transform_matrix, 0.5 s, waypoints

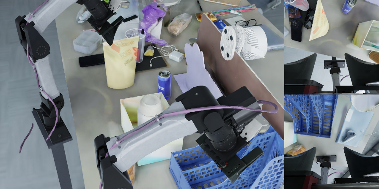R 277 -358 304, 48 -1 -88, -2 -100 1, 87. L 276 355 305, 48 0 -88, 2 -100 1, 87. Camera -184 -772 1034, 37 67 -65, 88 -48 0
right matrix: 0.876 -0.018 0.482 0.277 -0.013 -1.000 -0.014 -0.358 0.482 0.006 -0.876 0.304; gripper: 0.087
left matrix: 0.875 0.022 0.483 0.276 0.024 -1.000 0.004 0.355 0.483 0.008 -0.875 0.305; gripper: 0.087

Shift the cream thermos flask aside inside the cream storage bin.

right matrix: 0.828 0.120 0.547 0.278 0.084 -0.992 0.090 -0.293 0.554 -0.029 -0.832 0.293
